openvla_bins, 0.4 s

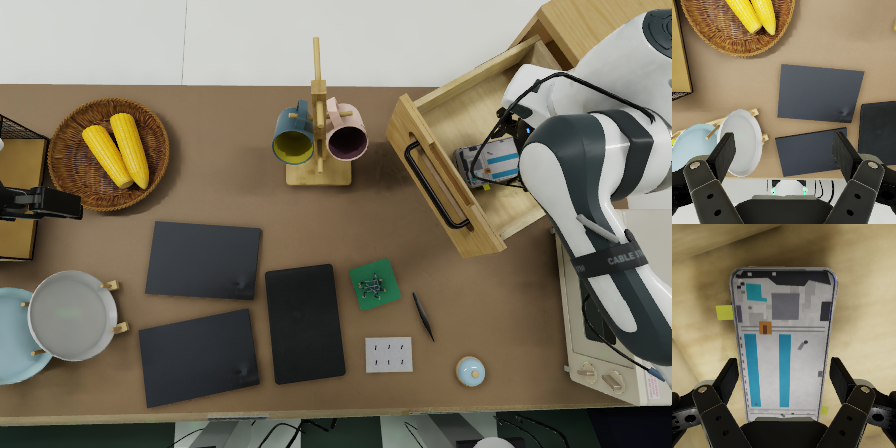R 311 -120 681, -4 17 98, -25 -96 16, 87. L -403 -14 513, -4 13 99, 100 -1 4, 88. Camera 873, 3 -16 -99

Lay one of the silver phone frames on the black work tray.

127 128 128 128 126 127 203 128 128 128 128 128 128 255
